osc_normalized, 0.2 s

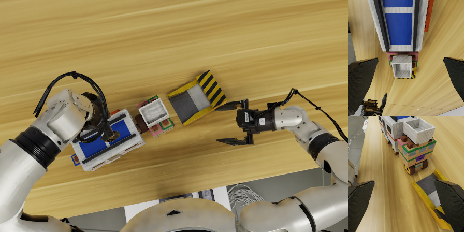R 226 -147 171, 16 87 -47, 98 -17 1, 73. L 276 116 237, 5 -18 -98, 95 32 -1, 80. Camera 126 -11 894, 19 -4 -98, -18 -98 0

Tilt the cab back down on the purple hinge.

[0.000, 0.000, 0.000, 0.000, 0.000, 0.000, -0.84, 0.000, 0.000, 0.000, 0.000, 0.000, 0.000, -0.99]
